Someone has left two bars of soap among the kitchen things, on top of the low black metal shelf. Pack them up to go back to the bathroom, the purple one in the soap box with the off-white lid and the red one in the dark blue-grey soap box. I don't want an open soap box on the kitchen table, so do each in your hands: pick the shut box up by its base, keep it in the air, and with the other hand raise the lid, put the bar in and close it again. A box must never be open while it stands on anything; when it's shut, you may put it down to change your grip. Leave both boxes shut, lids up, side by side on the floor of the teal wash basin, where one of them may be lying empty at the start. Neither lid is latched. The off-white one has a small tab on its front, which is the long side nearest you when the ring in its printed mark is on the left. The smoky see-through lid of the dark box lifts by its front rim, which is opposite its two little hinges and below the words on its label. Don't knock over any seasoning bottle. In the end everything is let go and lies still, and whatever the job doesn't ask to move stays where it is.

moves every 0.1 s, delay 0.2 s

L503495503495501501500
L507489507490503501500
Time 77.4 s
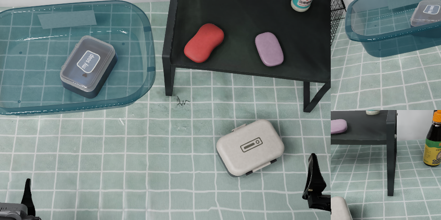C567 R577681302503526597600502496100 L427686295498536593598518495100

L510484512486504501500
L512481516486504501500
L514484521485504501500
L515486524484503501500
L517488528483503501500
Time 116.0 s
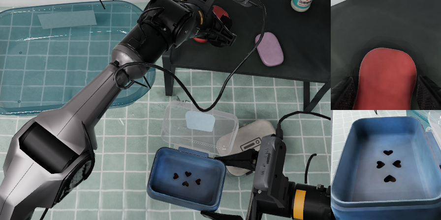C567 R519684292411539525528502596088 L523681373538577552581500441053

L499483499
L498466498
L495452485500504500490
L493446474501507500490
L489451461500512501490
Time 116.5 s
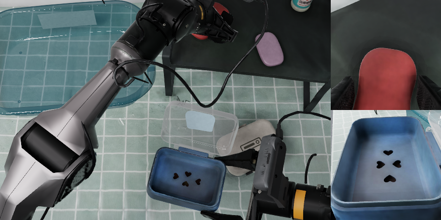C567 R519684292411539525528502596088 L523674371538578551580500441053

L486452453501515501490
L487462452501515500490
L488470456501513500490
L489476460501512499490
L490480461502512499490
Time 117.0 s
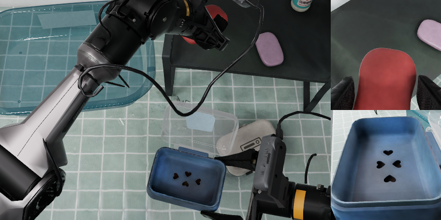C567 R519684292411539525528502596088 L518657354545579542569500427053

L490480459502512498490
L490480460503512498490
L490481460504511497490
L490483460504511496490
L490485460504511496490
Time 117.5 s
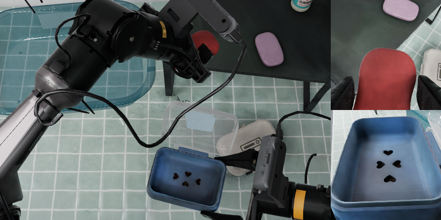C567 R519684292411539525528502596088 L513652339550579535557500418053

L490488460504511496490
L490490459504511496490
L490491460504511496490
L489495460504511496490
L488499460504511496490
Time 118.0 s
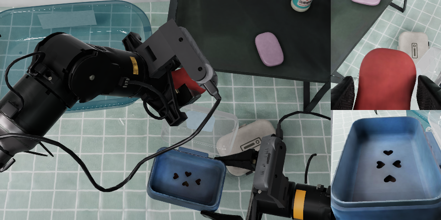C567 R519684292411539525528502596088 L507648320558576528542500409053

L488501461504510497490
L489507462503510497490
L490511463503510497490
L490513465503510497490
L493519470503509497490
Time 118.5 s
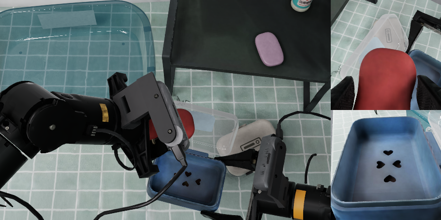C567 R519684292411539525528502596088 L501651302564574520529502404052

L496522475503508498490
L498522480502506498490
L499517486502505498490
L504513494502503498490
L508510500502501498490
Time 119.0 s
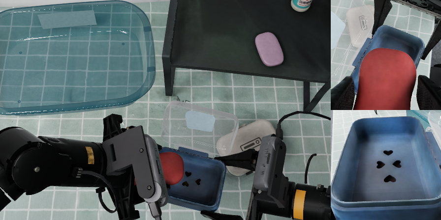C567 R519684292411539525528502596088 L498660292566574514518503402052

L510508503
L510508504
L509510504
L508510504
L508510504
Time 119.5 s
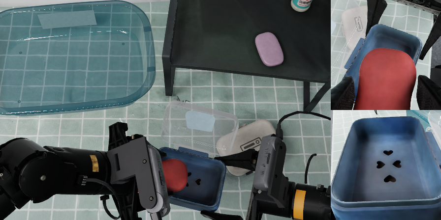C567 R519684292411539525528502596088 L500663291567572514516505401052

L508510504
L507508503
L505506503
L503504502
L503503502
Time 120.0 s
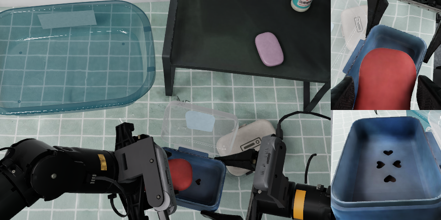C567 R519684292411539525528502596088 L502666292567572514516505401052

L503503501
L503503502
L502502501
L501502501
hold
